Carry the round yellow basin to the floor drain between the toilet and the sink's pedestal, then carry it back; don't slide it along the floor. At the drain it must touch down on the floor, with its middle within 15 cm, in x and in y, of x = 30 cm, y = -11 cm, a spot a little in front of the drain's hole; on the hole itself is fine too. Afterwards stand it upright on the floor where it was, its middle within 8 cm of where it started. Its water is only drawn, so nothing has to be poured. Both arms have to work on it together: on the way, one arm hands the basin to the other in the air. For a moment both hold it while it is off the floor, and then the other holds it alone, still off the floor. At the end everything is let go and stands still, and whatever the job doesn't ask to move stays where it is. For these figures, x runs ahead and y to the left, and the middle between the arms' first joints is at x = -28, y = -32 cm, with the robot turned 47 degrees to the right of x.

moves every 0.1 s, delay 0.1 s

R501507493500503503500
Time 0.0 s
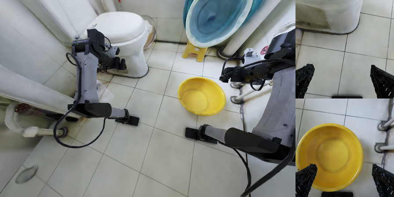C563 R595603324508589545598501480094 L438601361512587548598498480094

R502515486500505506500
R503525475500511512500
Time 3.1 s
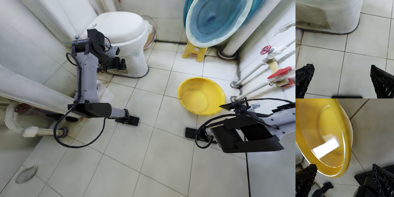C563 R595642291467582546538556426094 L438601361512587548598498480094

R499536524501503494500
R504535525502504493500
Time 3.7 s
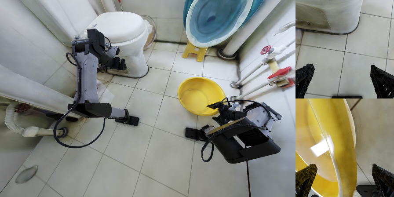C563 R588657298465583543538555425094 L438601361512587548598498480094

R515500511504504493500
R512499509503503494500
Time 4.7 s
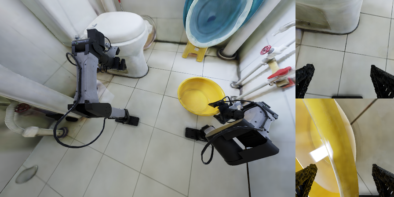C563 R592657300472584547539555426094 L438601361512587548598498480094

hold
hold
R500501499500500500460
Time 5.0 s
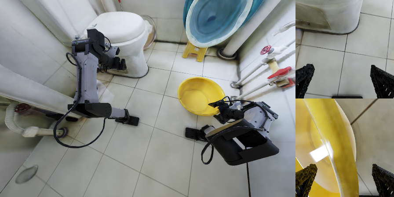C563 R592657301472584547539555426094 L438601361512587548598498480094

R500501499500500500460
R500500499500500500460
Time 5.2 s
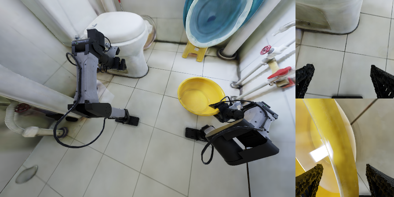C563 R592657300472584547539555426055 L438601361512587548598498480094

R500500499500500500460
R500500499500500500460
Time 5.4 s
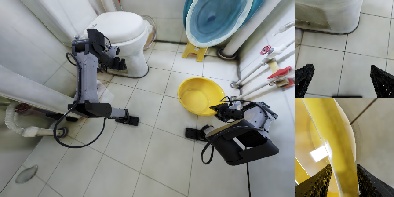C563 R592657300472584547539555426025 L438601361512587548598498480094

R500500499500500500476
R500499500500500500484
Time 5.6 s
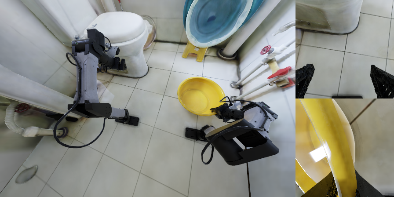C563 R592657300472584547539554426017 L438601361512587548598498480094

R500499500500500500484
R500499500500500500484
R500488500
R500476500
R496464502
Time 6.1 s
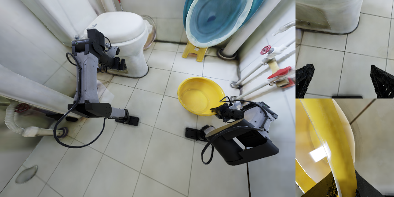C563 R592657300472584546539554425017 L438601361512587548598498480094

R492454504
R480459508502498501490
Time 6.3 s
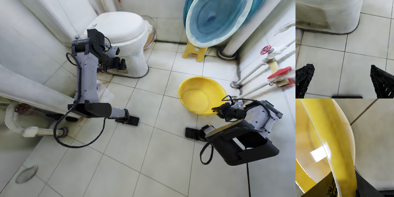C563 R593651300475585546541553425017 L438601361512587548598498480094

R469467511501497504490
R460479516500493505490
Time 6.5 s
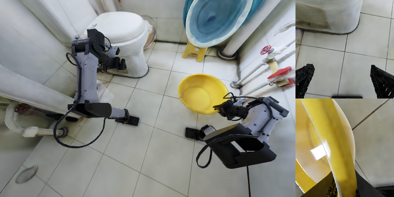C563 R591647302474585546544553427017 L438601361512587548598498480094

R459484521500491505490
R462487528501488503490 L509505496498500498500
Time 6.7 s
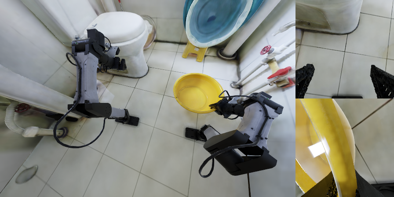C563 R583646304469585542548553430017 L438601361512587548598498480094

R465488534502487501490 L518509492495500496500
R469488541504485500490 L534517485489500491500
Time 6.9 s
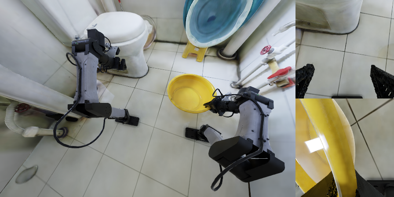C563 R573646306461585534555552434017 L439602361513588546598497479094

R472487548506484499490 L545522478484499486500
R471486554508483499490 L552527473478498482500
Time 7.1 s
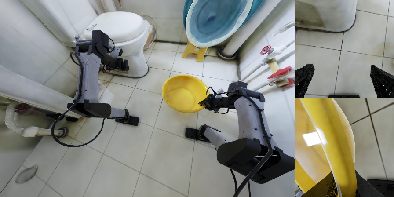C563 R567646310456586527562551440017 L446605359517589542597492478094

R467486557509482499490 L555530469472497478500
R461486557509483500490 L557533469469497476500
